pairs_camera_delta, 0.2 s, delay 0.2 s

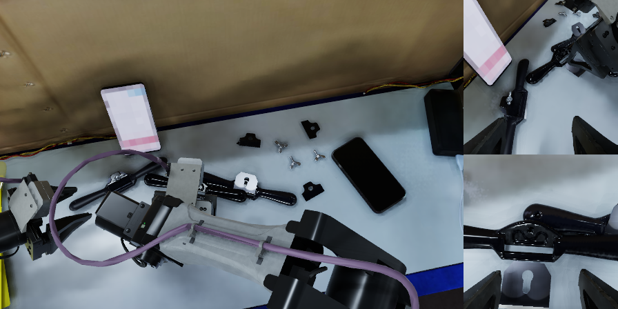R -71 88 733, 16 -20 97, 99 6 -15, 57. L -261 85 653, 74 -28 61, 57 74 -35, 50. Camera 739, 0 -42 -91

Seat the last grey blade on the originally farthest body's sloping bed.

R: position x=-12 y=-12 z=-24 rotation rx=+2.5 ry=-3.6 rz=+1.2 grip=+1 | L: position x=+0 y=+0 z=+0 rotation rx=+0.0 ry=+0.0 rz=+0.1 grip=-1
